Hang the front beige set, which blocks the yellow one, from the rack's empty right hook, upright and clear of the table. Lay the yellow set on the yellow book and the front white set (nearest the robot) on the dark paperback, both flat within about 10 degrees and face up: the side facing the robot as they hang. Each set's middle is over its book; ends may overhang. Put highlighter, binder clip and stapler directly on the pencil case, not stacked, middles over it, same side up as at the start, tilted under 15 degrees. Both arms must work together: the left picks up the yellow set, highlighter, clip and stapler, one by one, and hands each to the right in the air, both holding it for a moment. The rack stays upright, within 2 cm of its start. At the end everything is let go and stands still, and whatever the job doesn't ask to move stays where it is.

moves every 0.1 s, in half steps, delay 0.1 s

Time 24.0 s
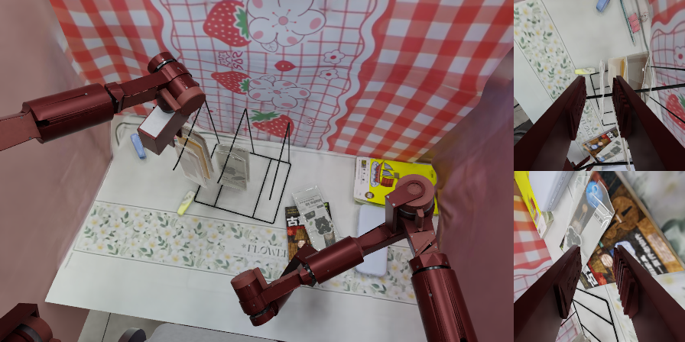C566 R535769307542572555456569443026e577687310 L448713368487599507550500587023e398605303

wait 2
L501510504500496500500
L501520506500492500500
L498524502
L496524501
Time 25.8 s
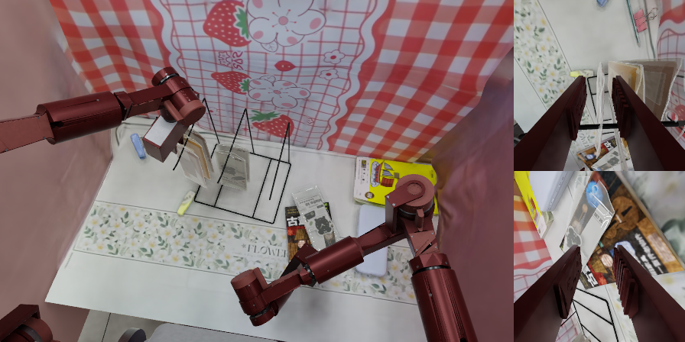C566 R535769307542572555456569443026e577687310 L447724369487599507547500588022e400608307

L498508500
L500506500
L500508500
L498506500
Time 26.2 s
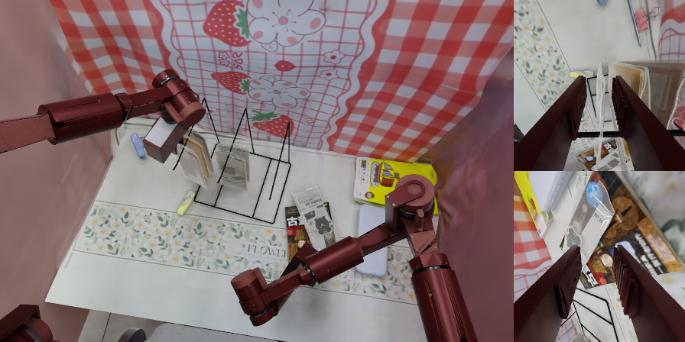C566 R535769307542572555456569443026e577687310 L447726369487599507547500588022e400609308

L498504500
L500504500
L500506500
L498506500
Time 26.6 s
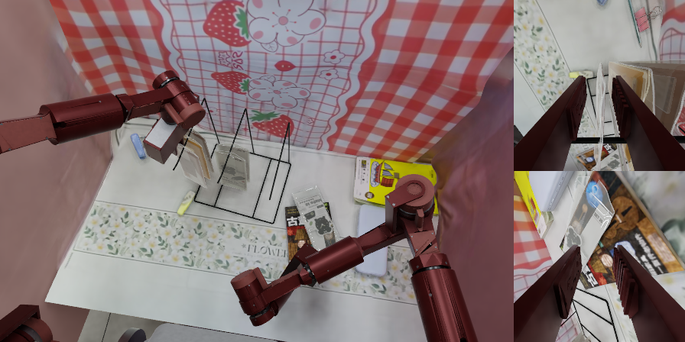C566 R535769307542572555456569443026e577687310 L447727370487599507547500588022e400609308

L500504500
L500504500
L498506500
L498506500
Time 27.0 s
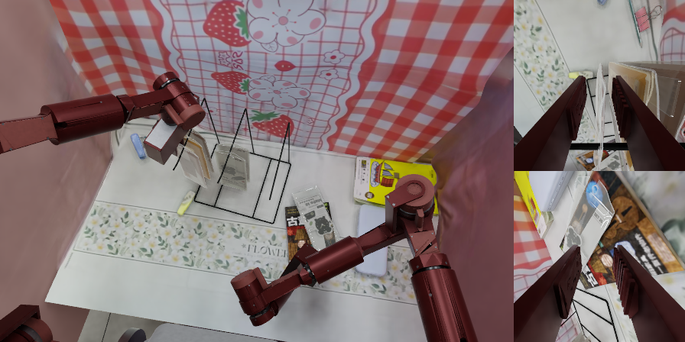C566 R535769307542572555456569443026e577687310 L447728370487599507547500588022e400609308

L500506500
L500504500
L500504500
hold
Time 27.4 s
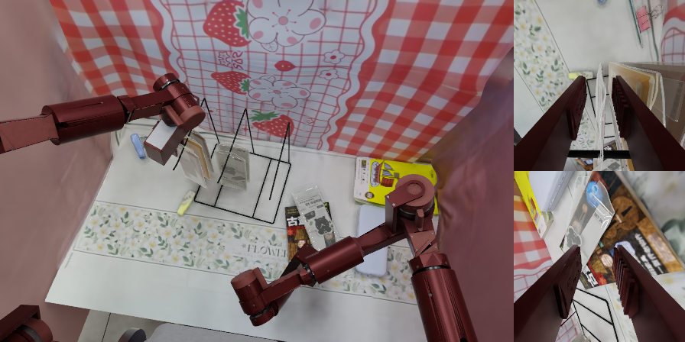C566 R535769307542572555456569443026e577687310 L446729370487599507547500588022e400610309

L500502500500500500478
L498502500500500500478
L498500500500500500492
L500500500500500500492
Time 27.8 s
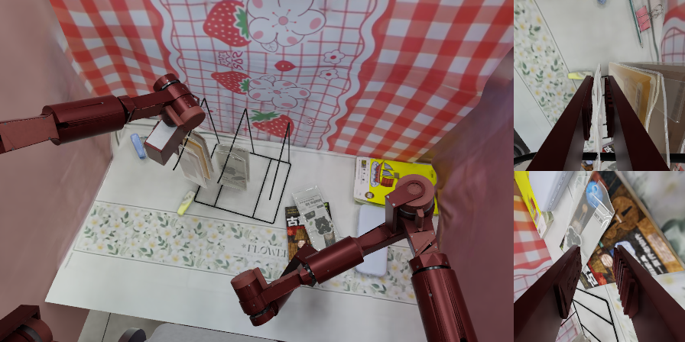C566 R535769307542572555456569443026e577687310 L446730370487599507547500588009e400610309

L500502500500500500492
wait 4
L497498490
L493498479500496502492
L492500475503496504492
L491500479502496502492
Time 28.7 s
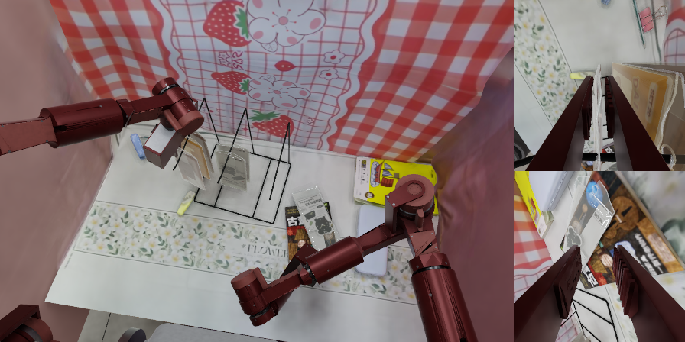C566 R535769307542572555456569443026e577687310 L445730367486599507545500589009e400609307

L491500477502496502492
L493500477
L493500477502496502492
L491502479503496504492
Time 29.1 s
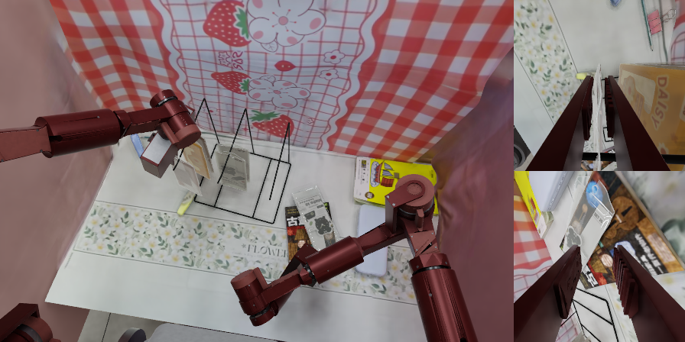C566 R535769307542572555456569443026e577687310 L443730362484598508543499590009e400606304

L491500479503496504492
L493496477
L493494479502498502492
L493494479502496502492
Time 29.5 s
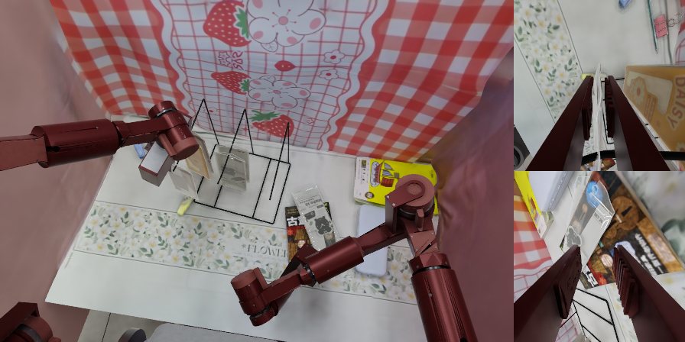C566 R535769307542572555456569443026e577687310 L442730357482598510541498591009e401603300

L493494477502496502492
L493494477502496502492
L493494479503496504492
L493498477
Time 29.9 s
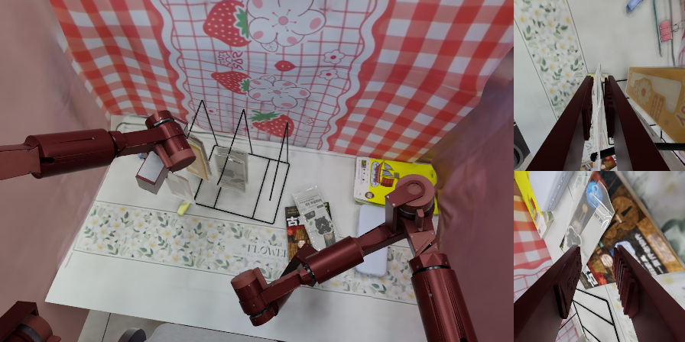C566 R535769307542572555456569443026e577687310 L440729352481598511537497593009e402600295

L495492479503500506492
L498486484505500509492
L500484484507500509492
L499484482507502509492
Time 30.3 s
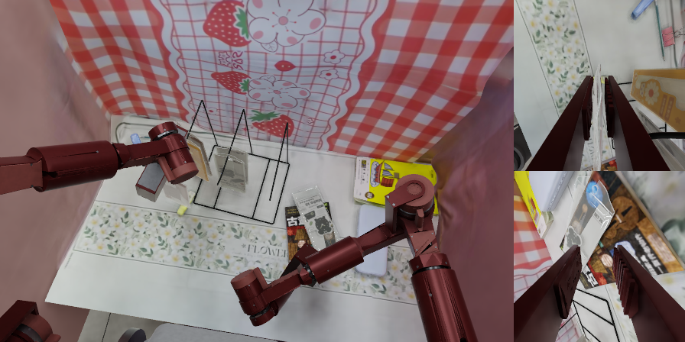C566 R535769307542572555456569443026e577687310 L439728349476596512537497593009e405598291

L500484484508502511492
L500484484508500511492
L499486482507502509492
L499484482507502509492
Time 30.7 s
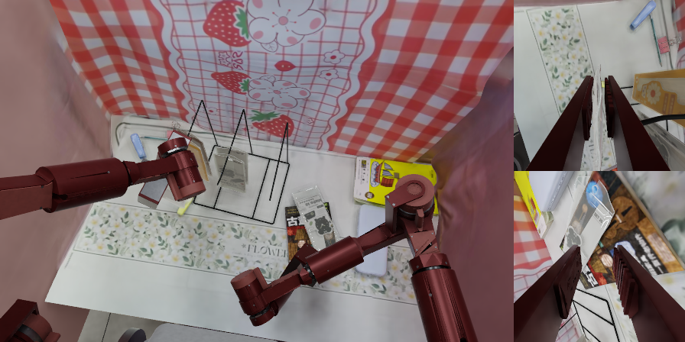C566 R535769307542572555456569443026e577687310 L439724344469593518538494592009e411595283

L500484484506502511492
L500484484506502511492
L501492490505500505492
hold
